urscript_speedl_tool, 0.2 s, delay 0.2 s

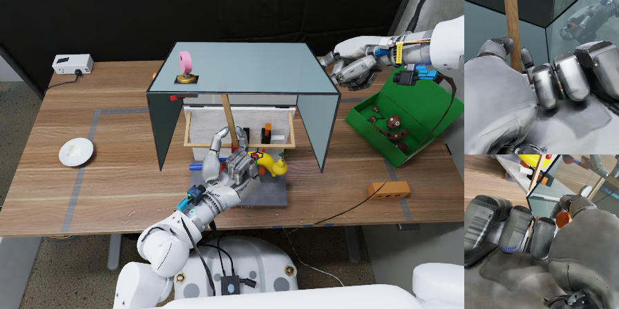R 172 460 431, -57 73 -38, 0 -46 -89, 0, tips -53 -161 223, -54 -164 223, -28 -145 132, -7 -147 129, 13 -153 122. L 0 519 372, 8 -70 71, 94 29 18, 12, tips -64 156 215, -64 178 217, -33 152 123, -12 153 120, 8 160 113. Camera 868, 0 86 51, 100 0 0

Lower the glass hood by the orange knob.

speedl(in_tool([0.000, 0.000, 0.000, 0.00, 0.00, 0.00]), a=5) # right
rq_move(255) # right
set_thumb([0.000, 0.000, 0.000]) # right
set_index([0.000, 0.000, 0.000]) # right
set_middle([0.000, 0.000, 0.000]) # right
set_ring([0.000, 0.000, 0.000]) # right
set_little([0.000, 0.000, 0.000]) # right
speedl(in_tool([-0.002, 0.000, -0.001, 0.00, 0.00, 0.00]), a=5) # left
rq_move(225) # left
set_thumb([0.000, 0.000, 0.000]) # left
set_index([0.000, 0.000, 0.000]) # left
set_middle([0.000, 0.000, 0.000]) # left
set_ring([0.000, 0.000, 0.000]) # left
set_little([0.000, 0.000, 0.000]) # left
